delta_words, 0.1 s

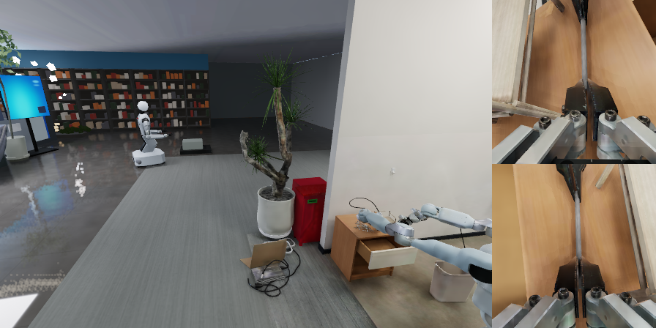R 1179 1097 1624, -64 73 24, 2 -30 95, 3. L 1103 1098 1626, 72 62 32, -2 47 -88, 3. Camera 1481, 0 32 95, 100 0 0

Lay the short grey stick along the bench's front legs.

R left 1 down 2 near 2 tipaway 0 close 3 L left 2 down 3 tipaway 0 close 3
